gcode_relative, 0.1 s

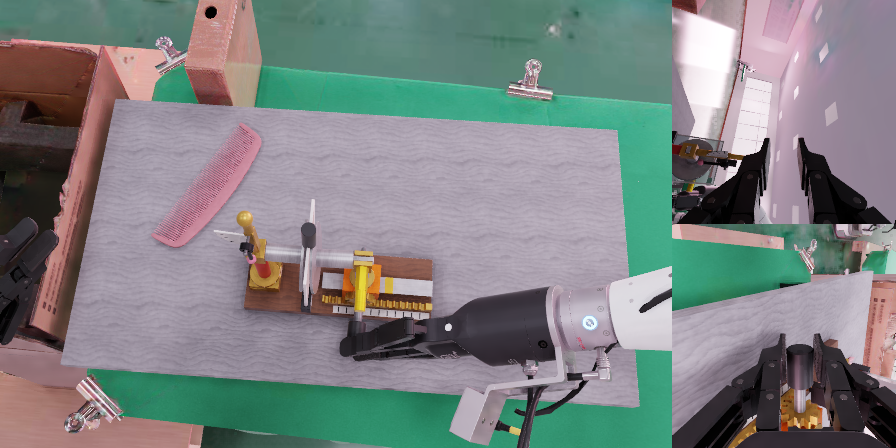R 359 -10 207, -8 82 -57, 1 58 82, 21. L 406 294 408, 77 -61 18, 4 32 95, 24. Camera 232 3 990, 34 3 -94, 8 -100 0

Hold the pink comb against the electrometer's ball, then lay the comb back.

T1 G91 G1 X0.2 Y0.6 Z0.3 A-3.3 B-0.1 C0.0 S10.7
T2 G91 G1 X0.0 Y0.0 Z0.0 A0.0 B0.0 C0.0 S23.8
